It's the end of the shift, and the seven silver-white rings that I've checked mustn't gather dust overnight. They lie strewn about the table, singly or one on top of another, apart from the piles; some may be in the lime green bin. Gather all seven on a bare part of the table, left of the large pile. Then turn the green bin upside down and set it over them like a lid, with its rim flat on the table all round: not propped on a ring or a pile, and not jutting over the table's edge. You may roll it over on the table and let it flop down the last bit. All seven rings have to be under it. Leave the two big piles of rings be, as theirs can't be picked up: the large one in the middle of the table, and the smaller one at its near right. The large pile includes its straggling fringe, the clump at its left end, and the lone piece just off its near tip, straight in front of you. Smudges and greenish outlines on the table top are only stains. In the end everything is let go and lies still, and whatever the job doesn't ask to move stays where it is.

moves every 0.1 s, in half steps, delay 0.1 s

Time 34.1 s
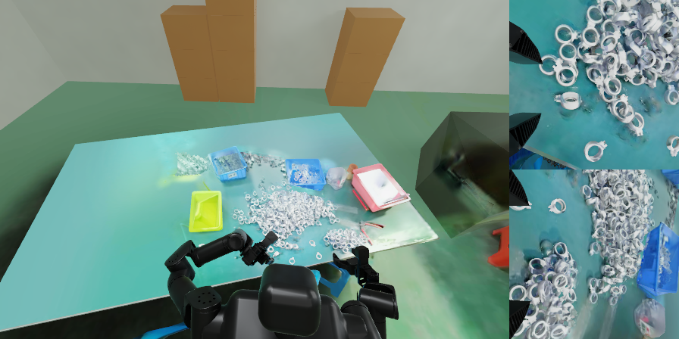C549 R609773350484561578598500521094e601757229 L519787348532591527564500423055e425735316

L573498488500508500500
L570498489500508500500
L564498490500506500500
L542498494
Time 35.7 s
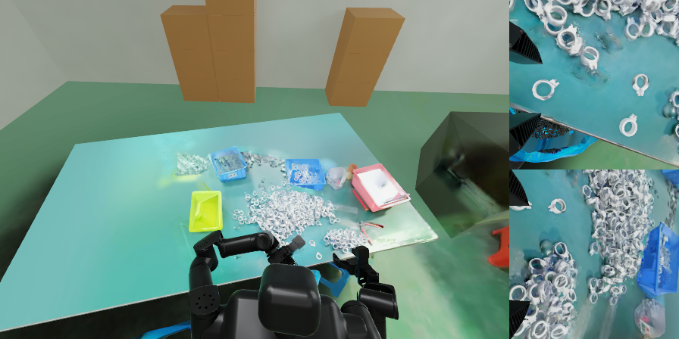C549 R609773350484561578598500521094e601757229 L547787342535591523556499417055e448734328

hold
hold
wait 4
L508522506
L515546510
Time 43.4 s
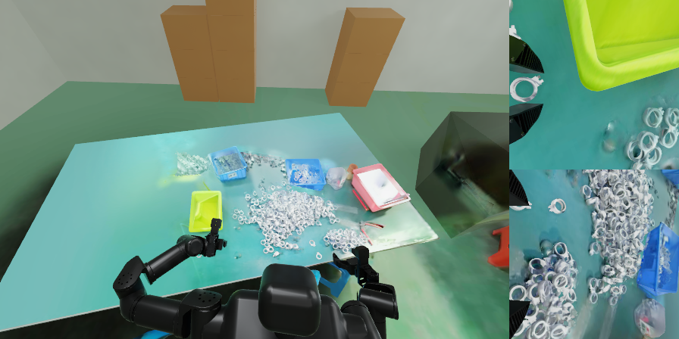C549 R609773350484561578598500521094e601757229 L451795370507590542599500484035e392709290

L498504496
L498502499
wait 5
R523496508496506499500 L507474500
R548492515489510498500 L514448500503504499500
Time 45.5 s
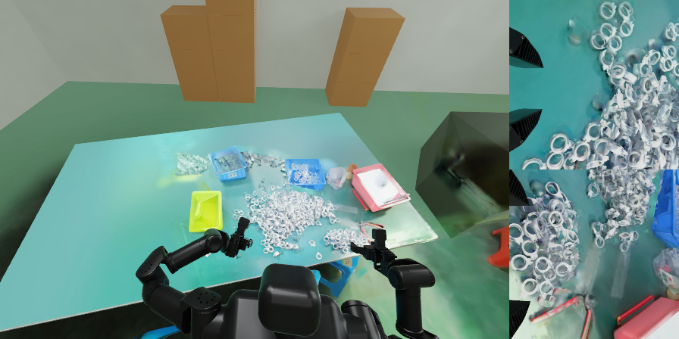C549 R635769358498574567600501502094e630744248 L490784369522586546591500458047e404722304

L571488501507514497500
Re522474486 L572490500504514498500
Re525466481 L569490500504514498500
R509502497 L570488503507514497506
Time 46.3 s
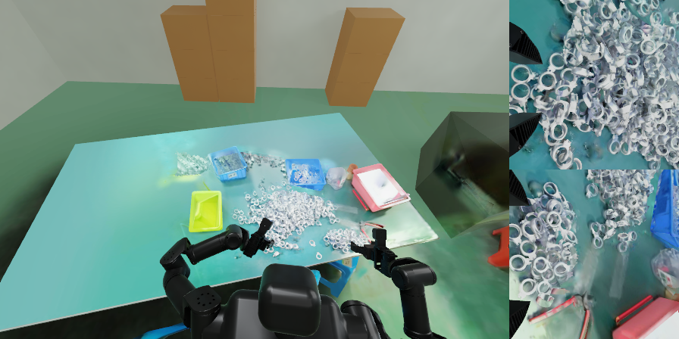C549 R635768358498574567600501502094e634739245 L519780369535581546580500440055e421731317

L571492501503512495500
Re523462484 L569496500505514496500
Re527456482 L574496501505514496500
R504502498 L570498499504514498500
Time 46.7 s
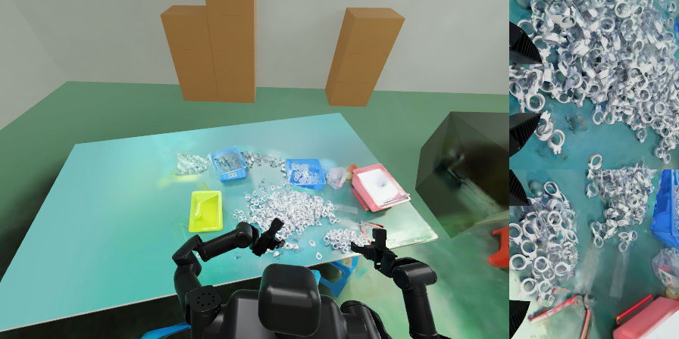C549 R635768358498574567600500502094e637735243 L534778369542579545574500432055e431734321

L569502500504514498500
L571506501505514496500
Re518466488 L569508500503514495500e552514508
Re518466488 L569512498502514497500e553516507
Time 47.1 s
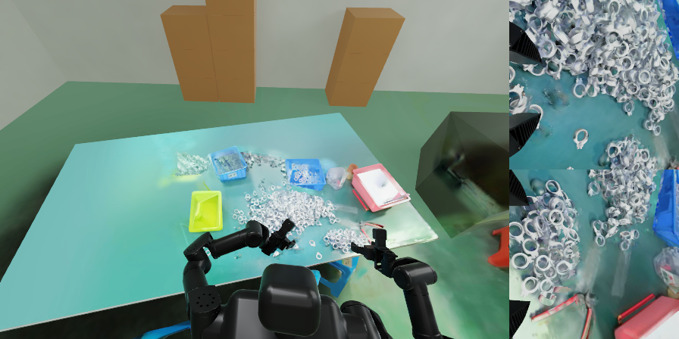C549 R635768358498574567600501502094e638732242 L549779369549576543566500425055e441735325

R504502498 L569516500502512497500
L568520499502514497500
L566522498503514495500
L559520501503512495500
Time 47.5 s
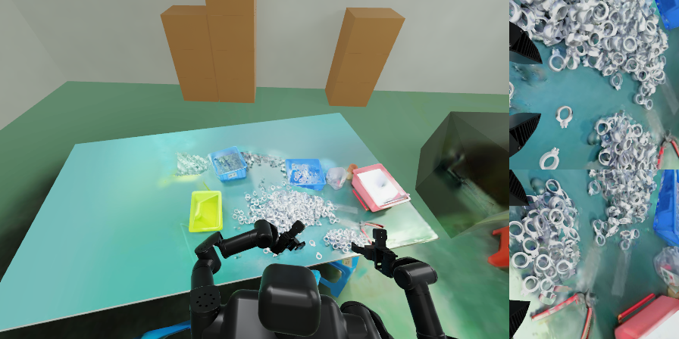C549 R635769358499574567600500502094e640729241 L563782368555574539558500418055e451737327

Re509480494 L552520498502510497500
Re509482494 L539516502501508498500
L522510500
L517506504503502499500
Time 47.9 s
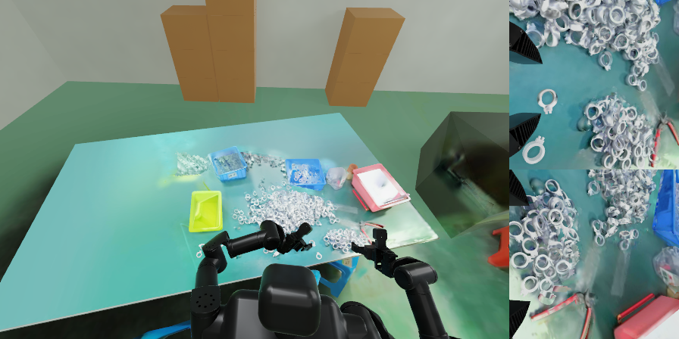C549 R635768358499574567600500502094e641727240 L572786368560572536552499414055e458737328

L519506503
L522508500501504498500
L518506502
L512506503
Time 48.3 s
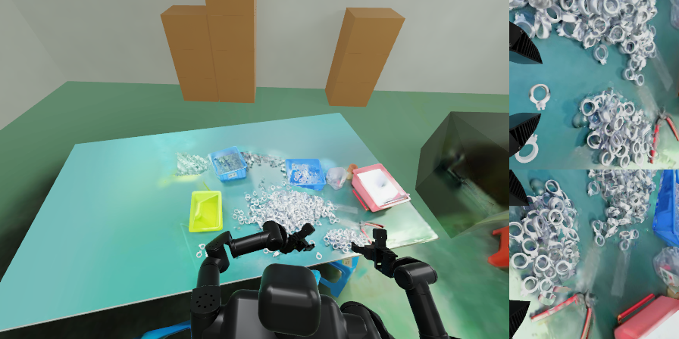C549 R635768358499574567600500502094e641727240 L576787368561571535550500413055e460737328

L512504501
L510504499501502498500
L512502501e504488508
L511504502e506488509
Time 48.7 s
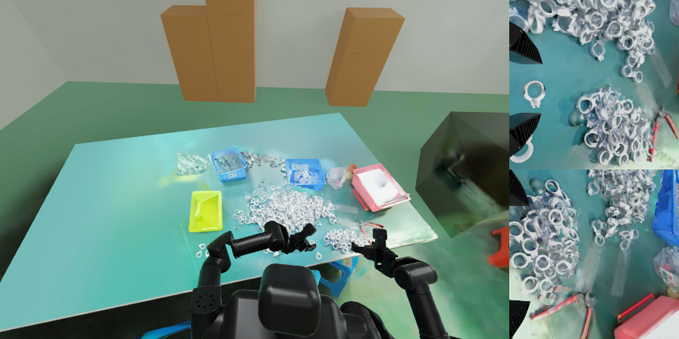C549 R635768358499574567600500502094e641726240 L579788368562571535549500413055e462736328

L507502504
hold
hold
hold
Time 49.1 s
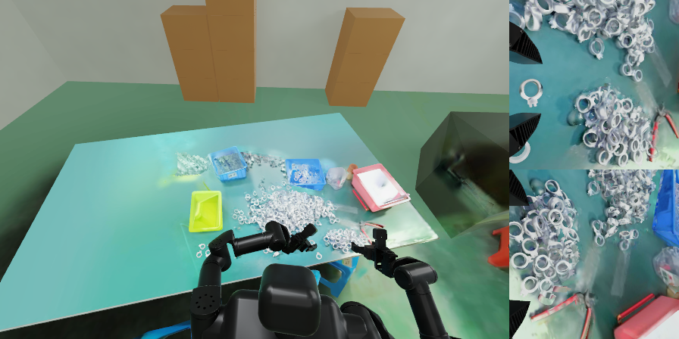C549 R635768358499574567600500502094e641726240 L580788368562571535549500413055e463735329

hold
L513516499
L527532499
L524540497
L514540500
L503524502499502502460
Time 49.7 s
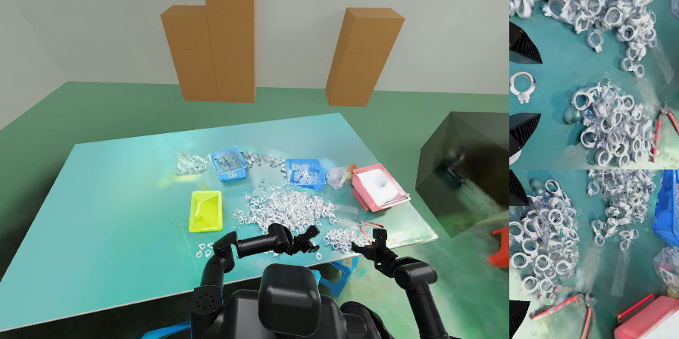C549 R635768358499574567600500502094e641726240 L584793369562570535549500413055e467736328

L501510498499502502460
L499500502500500500460
L499500502500500500463
L499500502500500500463
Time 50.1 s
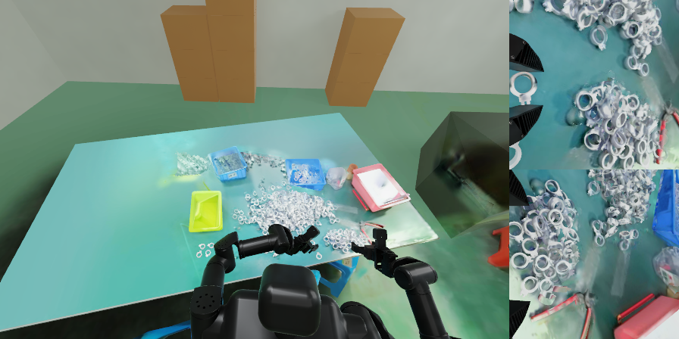C549 R635768358499574567600500502094e641726240 L584796369562571534548500412037e468737328

L499500502500500500463
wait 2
L499486502
L500472500
L503452499
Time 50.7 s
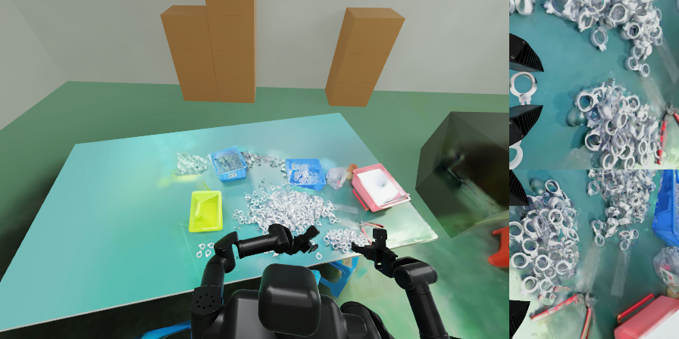C549 R635768358499574567600500502094e641726240 L584795369561571534548500412037e467736328

L504444498
L503460502
L503484499
L499498497
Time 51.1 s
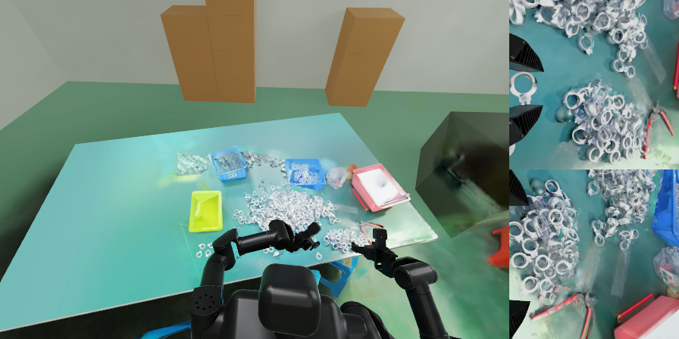C549 R635768358499574567600500502094e641726240 L584787369562571534548500412037e467734330

hold
L502500497
L502498497
L502498497
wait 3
L471494497500494500490
L443486496500488500490
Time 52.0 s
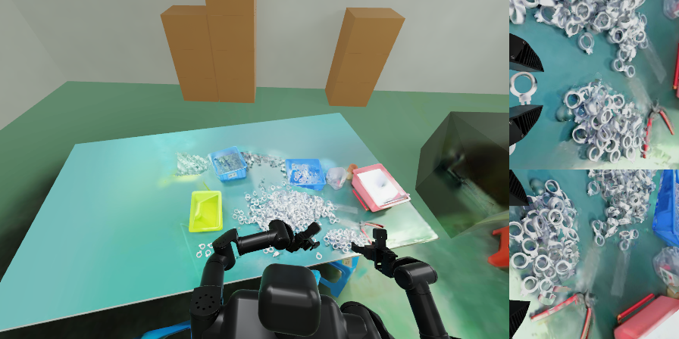C549 R635768358499574567600500502094e641726240 L583786369562571535549500413037e466734330

L428486496500486500490
L431484492501486498490
L431484492498486499490
L431484492498488499490
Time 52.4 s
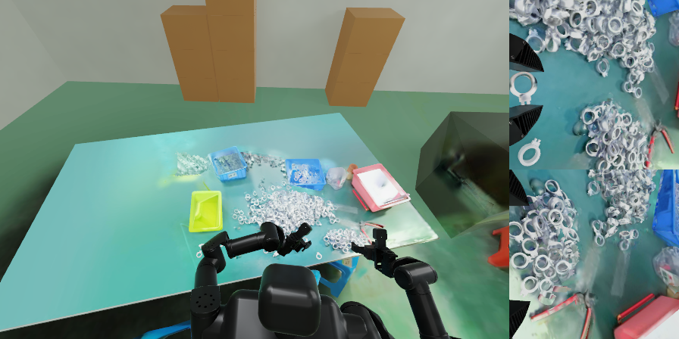C549 R635768358499574567600500502094e641726240 L569783368558571541557500418037e455737327

L431484495500488500490
L428490493500486500490
L431490492500486500490e447518467
L430492494500486500490e447518465
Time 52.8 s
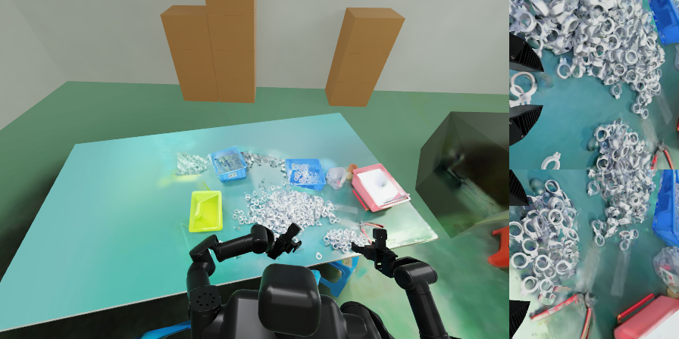C549 R635768358499574567600500502094e641726240 L555780367553571546565501424037e443739323

L431494492499486497490
L428496493498486499490
L428498493500486500490
L427498495500486500490
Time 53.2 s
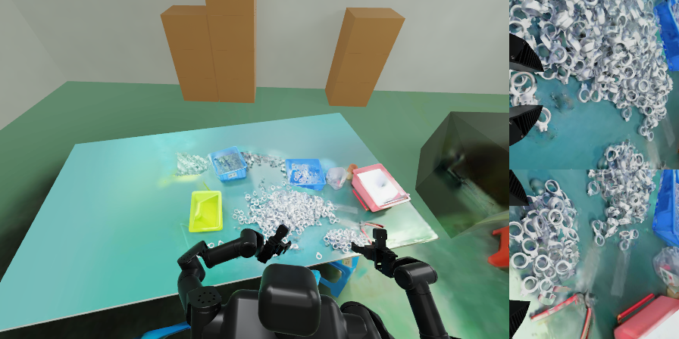C549 R635768358499574567600500502094e641726240 L540779366549571551572500431037e432740317

L428502493500488500490
L428502493500486500490
L427502495500486500490e448500451
L428504493498486499490e449498450
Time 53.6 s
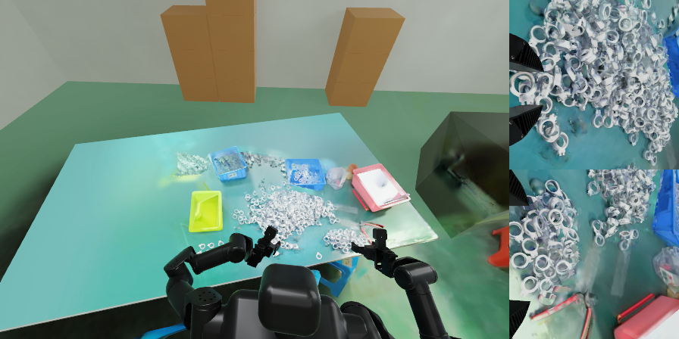C549 R635768358499574567600500502094e641726240 L526779365543571556579501438037e421739309

L427506495500486500490
L428508493500486500490
L428508493500486500490
L428510493500486500490
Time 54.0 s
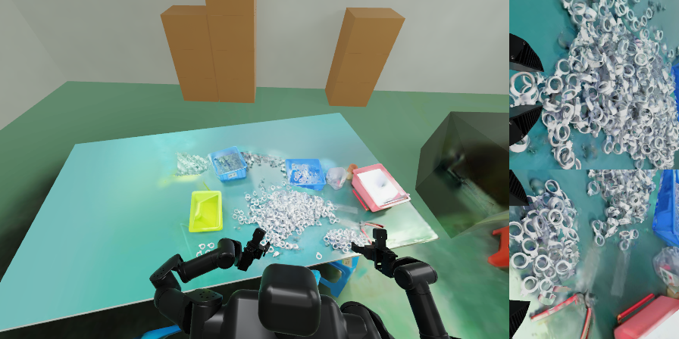C549 R635768358499574567600500502094e641726240 L511780364538571560584500446037e410736300

L427510495500486500490
L428512493500486500490
L426512492500486500490
L426514492500486500490
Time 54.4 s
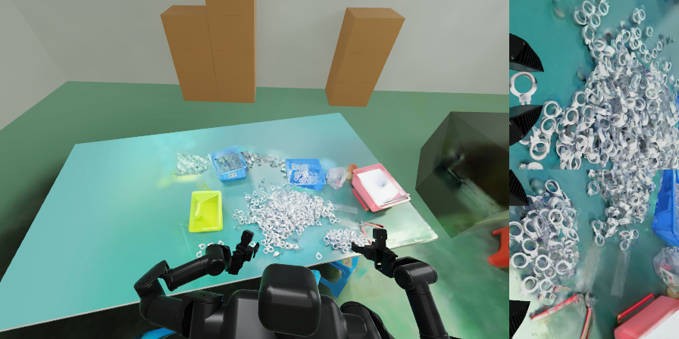C549 R635768358499574567600500502094e641726240 L496781363532570564589500455037e401728291

L428512493499486502490e465456458
L429514491499488502490e469454460
L426512492500486500490
L425514491499486502490
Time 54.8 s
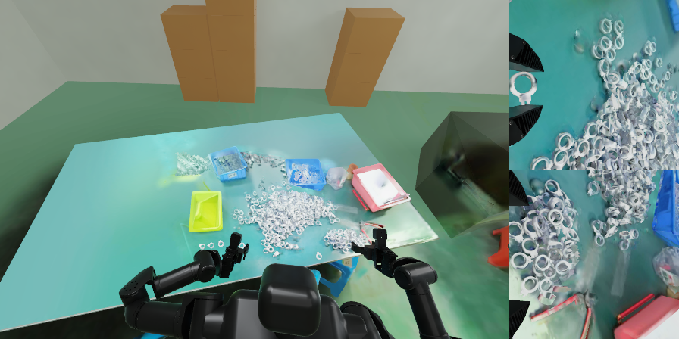C549 R635768358499574567600500502094e641726240 L482783362525570566593500464037e394718283

L427514490499486502490
L426512492500486500490
L427516490499488502490
L426518489499488502490
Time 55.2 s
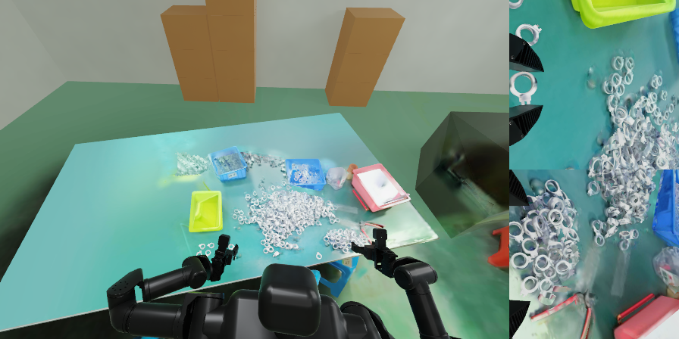C549 R635768358499574567600500502094e641726240 L467785361519570569597500474037e389705279

L429516491499486502490
L435516490497488501490
L452514492497492501490
L463522495499494502490
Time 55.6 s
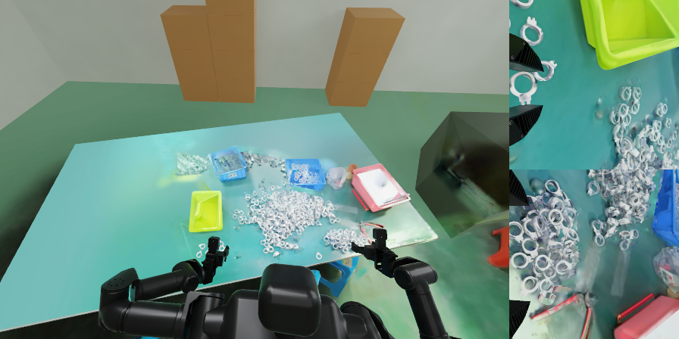C549 R635768358499574567600500502094e641726240 L455787360513570570598499482037e388695278

L474526495
L479526496
L482520498
L485516497
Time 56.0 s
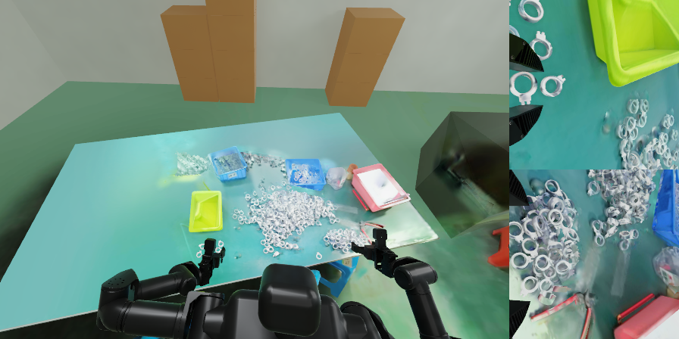C549 R635768358499574567600500502094e641726240 L450791360512570570599500484037e388694278

L487514498
L491510499
L496510499
L497512498
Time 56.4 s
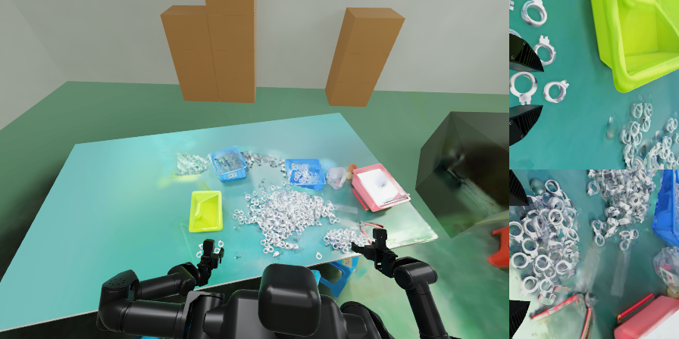C549 R635768358499574567600500502094e641726240 L449793360512570570599500484037e388695278

L497516498
L497514498
L497508498499500502514
L497504498499500502509
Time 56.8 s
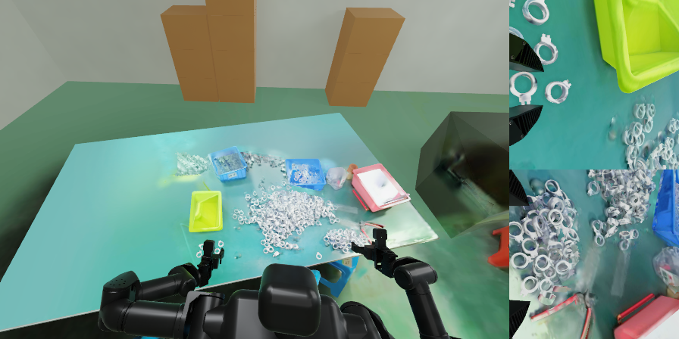C549 R635768358499574567600500502094e641726240 L449795359512570570599500484037e388697278

L497502501500498500508
hold
hold
hold
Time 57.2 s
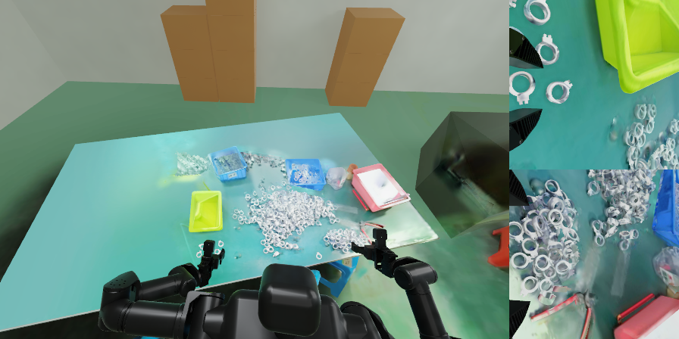C549 R635768358499574567600500502094e641726240 L448795359511570570599500484045e388696278

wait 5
L508476498500502500500
L518452498500506500500
L548456500502512501500
L570474499502514501500
L579484497501514498500
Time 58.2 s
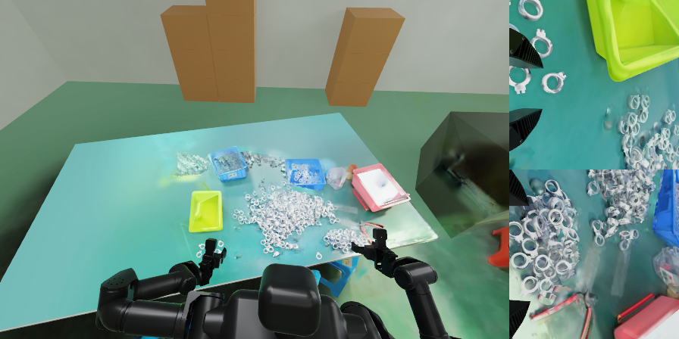C549 R635768358499574567600500502094e641726240 L453790358513571569598501480045e388694278

L578482499501514498500
L577482500501514498500
L578482501502514497500
L577484500504514498505
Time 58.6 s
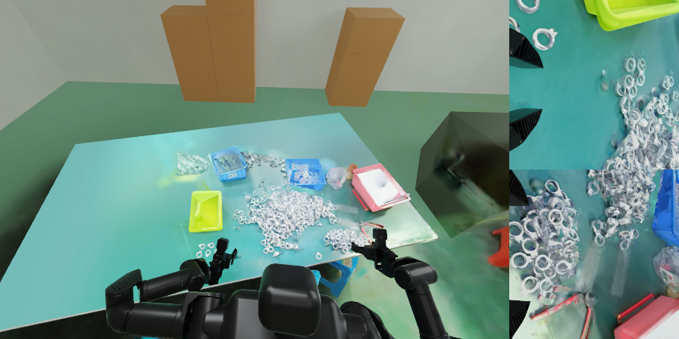C549 R635768358499574567600500502094e641726240 L468788357520572567596500471045e389705279

L578484499503516499505
L576482498503516499500
L575480502503514499500
L577484500501514498500
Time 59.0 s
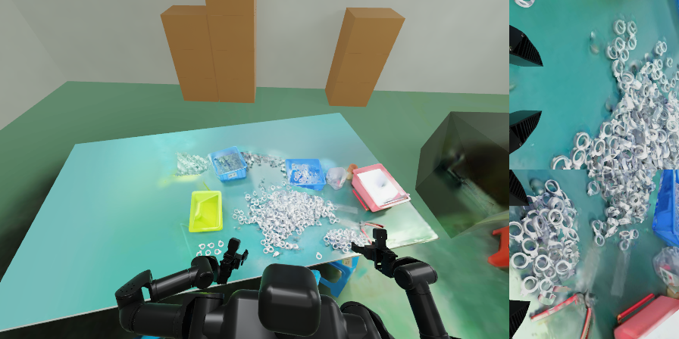C549 R635768358499574567600500502094e641726240 L483786356527571565592501461050e393718281

L576484498501514498500
L572488497501514498500e543568522
L574488496501514498500e549568523
L569488500501512498500
